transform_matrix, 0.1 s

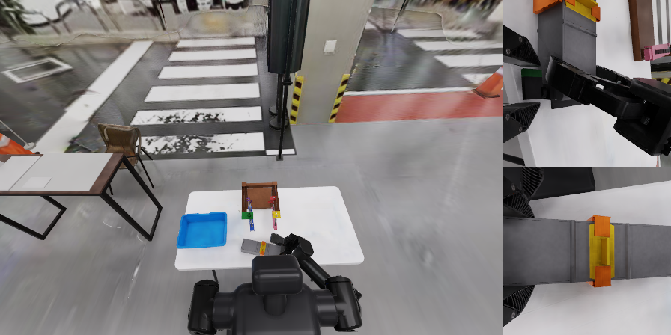R 350 -81 38, 9 37 -92, 97 -24 0, 72. L 276 -89 33, 82 -21 -54, -24 -97 0, 44. Camera -84 47 1376, 65 1 -76, -2 -100 -3
right matrix: 0.222 0.971 0.088 0.350 0.896 -0.239 0.374 -0.081 0.384 -0.004 -0.923 0.038; gripper: 0.072
left matrix: 0.523 -0.241 0.817 0.276 -0.126 -0.971 -0.205 -0.089 0.843 0.005 -0.538 0.033; gripper: 0.044

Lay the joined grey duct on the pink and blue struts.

right gripper: 0.032
left matrix: 0.525 -0.243 0.815 0.264 -0.128 -0.970 -0.207 -0.086 0.841 0.004 -0.541 0.041
